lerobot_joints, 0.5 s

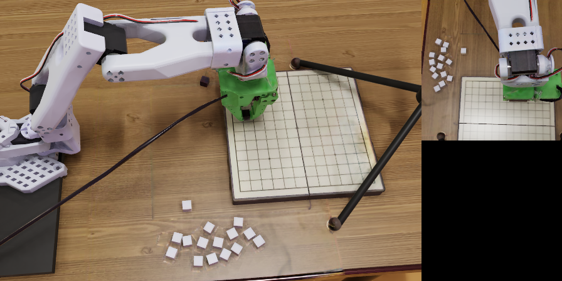R joints -5 35 -30 80 -3, 268 24 35, 6 1 -100, -100 1 -6, 9. Camera 190 -262 526, 4 45 -89, 100 -8 0
{"j1.pos": -5.3, "j2.pos": 35.3, "j3.pos": -29.7, "j4.pos": 80.1, "j5.pos": -2.9, "grip.pos": 8}

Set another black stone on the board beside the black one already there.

{"j1.pos": -4.6, "j2.pos": 35.4, "j3.pos": -28.9, "j4.pos": 79.7, "j5.pos": -2.4, "grip.pos": 0}
